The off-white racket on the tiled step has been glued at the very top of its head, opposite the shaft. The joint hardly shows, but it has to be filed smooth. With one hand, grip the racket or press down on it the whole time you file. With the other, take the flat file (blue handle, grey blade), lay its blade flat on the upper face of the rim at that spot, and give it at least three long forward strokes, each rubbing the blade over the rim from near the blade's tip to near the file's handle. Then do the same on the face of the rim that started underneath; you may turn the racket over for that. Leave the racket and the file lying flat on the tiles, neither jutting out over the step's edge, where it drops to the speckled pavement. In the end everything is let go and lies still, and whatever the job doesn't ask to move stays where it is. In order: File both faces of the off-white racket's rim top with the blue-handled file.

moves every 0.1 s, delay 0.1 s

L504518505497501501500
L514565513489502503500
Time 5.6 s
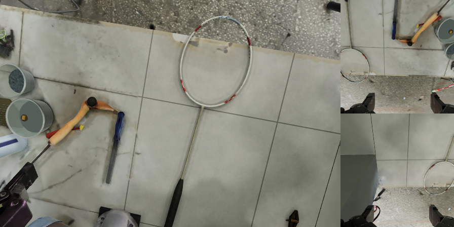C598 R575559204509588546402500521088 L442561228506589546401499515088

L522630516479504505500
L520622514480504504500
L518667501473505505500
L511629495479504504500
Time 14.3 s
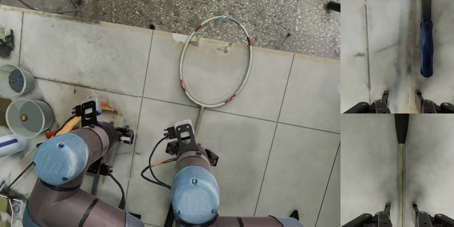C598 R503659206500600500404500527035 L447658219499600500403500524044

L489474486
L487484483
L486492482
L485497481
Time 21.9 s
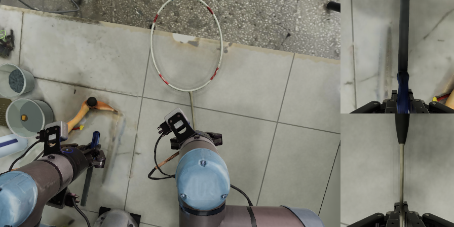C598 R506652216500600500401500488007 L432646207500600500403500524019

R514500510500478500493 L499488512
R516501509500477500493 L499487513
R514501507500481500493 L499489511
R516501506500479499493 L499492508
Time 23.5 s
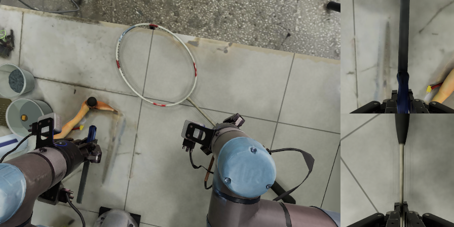C598 R522654220500600500430500429007 L432641212500600500403500524019

R512503496500491500493
R511503496500492500493
R511503496500492500493
R510503497500493500493
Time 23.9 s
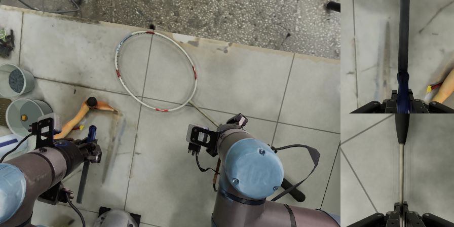C598 R524655219500600500435500424007 L432641212500600500403500524019

R509503497500494500493
R508503497500494500493
R507502497500495500493
R507502497500495500493
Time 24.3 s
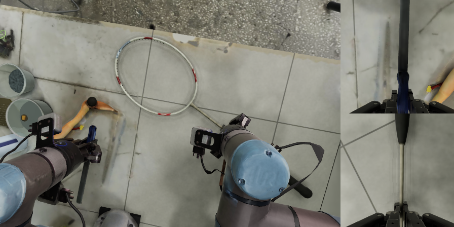C598 R527656218500600500439500421007 L432641212500600500403500524019

R505501498500496500493
R504502499
R502503499
R501504499
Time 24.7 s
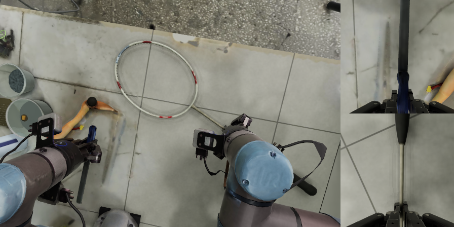C598 R528656218500600500442500419007 L432641212500600500403500524019

R500505499
R500505499
R500505499
R500505499
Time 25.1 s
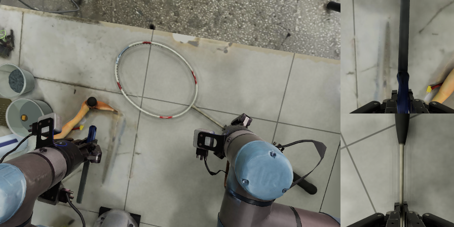C598 R528657218500600500442500418007 L432641212500600500403500524019

R500505499
R500506499
R500506499
R500506499
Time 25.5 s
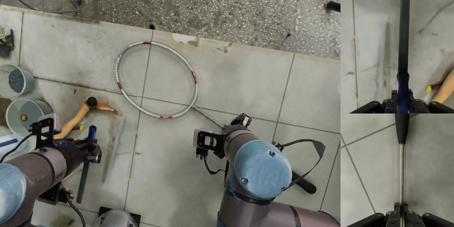C598 R528658218500600500442500418007 L432641212500600500403500524019

R500505499
R500504499
R500503499
R500502498
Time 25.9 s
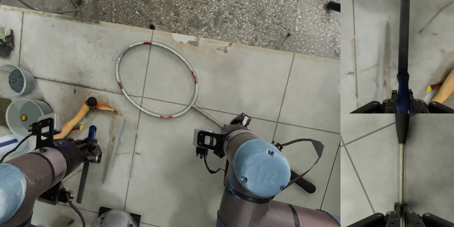C598 R528659218500600500442500418007 L432641212500600500403500524019

R500502498
R500501498
R500501498
R500501498
R500501498
R500501498 L500500502500498500490
R500501498 L501498508500494500490
R500501498 L502495517500489500490
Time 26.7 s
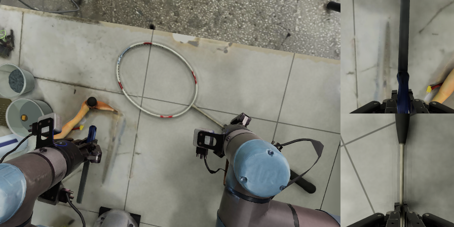C598 R528659218500600500442500418007 L432641212500600500403500524019

R500501498 L503492530500481500490
R500501498 L504489542500474500490
R500501498 L504488554500467500490
R500501498 L504489565500460499490
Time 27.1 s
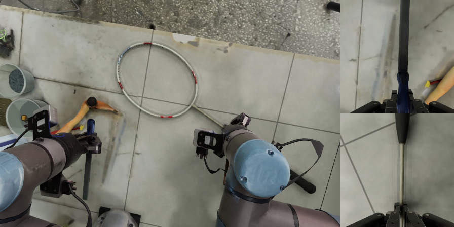C598 R528659218500600500442500418007 L433640218499600500401499510019

R500501498 L503491574500455499490
R500501498 L501495581500451500490
R500501498 L499499586500449500490
R500501498 L497504589500447500490
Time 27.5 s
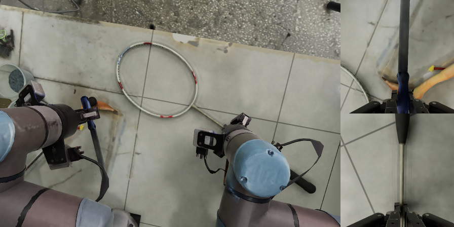C598 R528659218500600500442500418007 L434637235500600500403500475019

R500501498 L495509590500447500490
R500501498 L493514588500447500490
R500501498 L491518584500449500490
R500501498 L489521578500452500490
